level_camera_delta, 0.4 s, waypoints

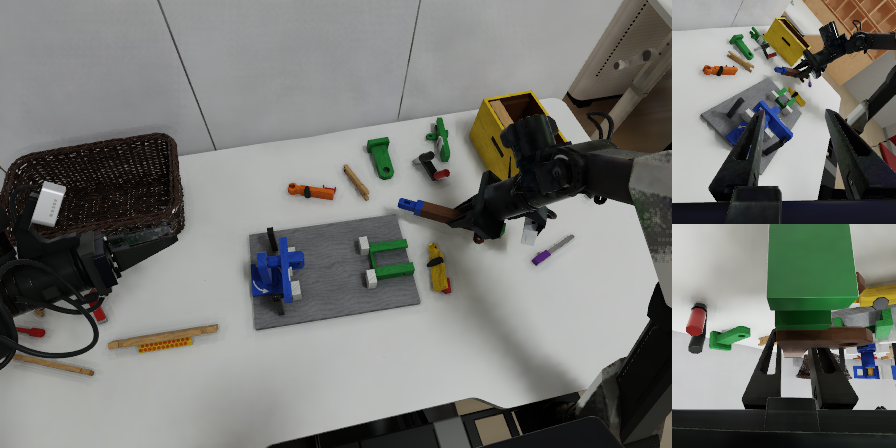R 210 616 376, -53 83 19, -34 0 -94, 20. L -214 446 245, 84 18 52, 51 -62 -60, 50. Camera 671, 0 86 51, 100 0 0

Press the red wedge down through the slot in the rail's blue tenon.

R340481446500448506489 L500500500500500500501
